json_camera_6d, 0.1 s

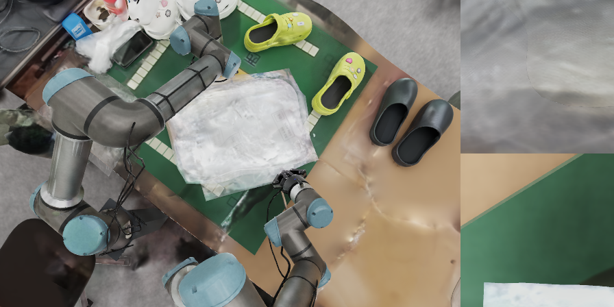R 192 65 1125, -19 -35 92, -93 36 -6, 0. L -39 -265 1187, 11 62 78, -97 24 -4, 88. Camera 1138, 0 -16 -99
{"right": {"position": [0.192, 0.065, 1.125], "rotation": [0.307, 0.868, 0.390, -0.932, 0.356, -0.059], "gripper": 0.000}, "left": {"position": [-0.039, -0.265, 1.187], "rotation": [0.210, 0.751, -0.626, -0.971, 0.235, -0.043], "gripper": 0.088}}

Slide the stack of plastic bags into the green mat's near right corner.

{"right": {"position": [0.200, 0.074, 1.122], "rotation": [0.317, 0.861, 0.397, -0.926, 0.371, -0.066], "gripper": 0.000}, "left": {"position": [-0.040, -0.248, 1.183], "rotation": [0.228, 0.746, -0.625, -0.966, 0.256, -0.046], "gripper": 0.087}}
